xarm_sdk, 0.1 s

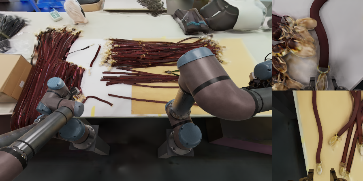R 263 -687 216, 0 0 -100, 99 -13 0, 30. L 189 427 22, -6 6 -100, -70 -71 0, 28. Camera -176 -42 970, 49 3 -87, 5 -100 0
right.set_servo_cartesian([263.0, -686.8, 216.5, -179.9, -0.2, 82.4])
right.set_gripper_position(291)
left.set_servo_cartesian([188.8, 426.8, 22.4, -179.9, 5.1, -44.5])
left.set_gripper_position(275)

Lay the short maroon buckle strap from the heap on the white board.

right.set_servo_cartesian([263.1, -686.8, 216.5, -179.9, -0.2, 82.5])
right.set_gripper_position(295)
left.set_servo_cartesian([190.5, 426.4, 58.7, -179.9, 5.1, -44.5])
left.set_gripper_position(279)
